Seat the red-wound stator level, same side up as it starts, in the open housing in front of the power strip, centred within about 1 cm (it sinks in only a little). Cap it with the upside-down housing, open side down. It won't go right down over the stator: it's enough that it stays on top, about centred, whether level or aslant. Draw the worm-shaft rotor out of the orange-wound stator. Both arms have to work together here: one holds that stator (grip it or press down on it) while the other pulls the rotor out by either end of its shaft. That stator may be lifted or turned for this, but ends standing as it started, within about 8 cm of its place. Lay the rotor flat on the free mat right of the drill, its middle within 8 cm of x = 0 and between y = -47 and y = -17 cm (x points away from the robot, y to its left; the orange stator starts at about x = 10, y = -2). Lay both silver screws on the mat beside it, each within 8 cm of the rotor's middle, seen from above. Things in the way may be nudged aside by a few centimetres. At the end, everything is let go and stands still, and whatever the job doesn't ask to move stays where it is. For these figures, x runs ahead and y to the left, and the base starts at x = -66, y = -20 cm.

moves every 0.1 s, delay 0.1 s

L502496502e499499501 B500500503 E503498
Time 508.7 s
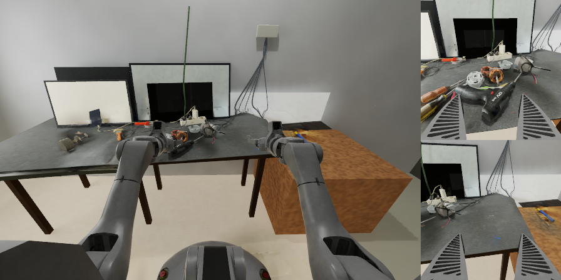C529 R566609445501540592600501498119e552592287 L448611445499542591600501500119e438592288 E500530

L509486506502502500500e498497504
L519470511505504500500e496495508
L530454515508506501500e493492512
L538440518511507501500e490488516
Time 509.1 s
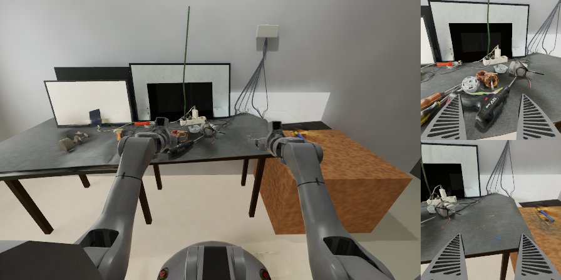C529 R566609445501540592600501498119e552592287 L454604447503539592600501496119e437590291 E500530

L545430517513508501500e488485519
L552423513513510501500e487481522
L560420507513512502500e486477524
L566420500513512502500e485474525
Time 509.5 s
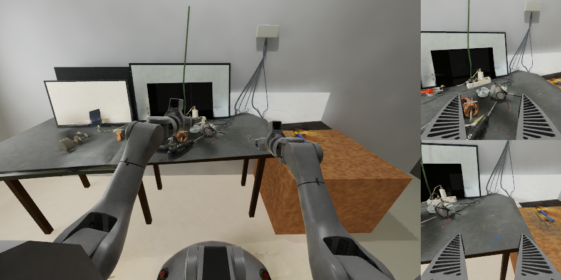C529 R566609445501540592600501498119e552592287 L477577452517524596598503482119e432584298 E500530

L569425492513513502500e483471525
L569434485511514502500e482468524
L567446478509514503500e482465523
L563459472507513503500e481463521
